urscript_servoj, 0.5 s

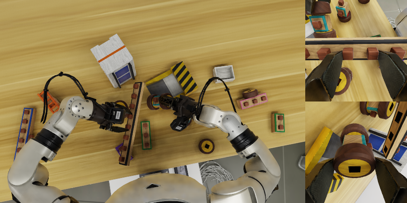R joints -8 -43 23 -10 -58 -34 36, 273 -84 109, 46 54 -70, 25 68 69, 51. L joints -48 53 -66 6 -29 1 -65, 231 47 134, -25 -66 -71, -94 35 1, 45. Camera 126 -11 894, 19 -4 -98, -18 -98 0
servoj([-0.1335, -0.7528, 0.4005, -0.1690, -1.0201, -0.5977, 0.6363]) # right
rq_move(93) # right
servoj([-0.8416, 0.9247, -1.1549, 0.1126, -0.5036, 0.0227, -1.1348]) # left
rq_move(111) # left

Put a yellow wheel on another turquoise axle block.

servoj([-0.1834, -0.7014, 0.4273, -0.1095, -1.0694, -0.5901, 0.6085]) # right
rq_move(221) # right
rq_move(255) # left
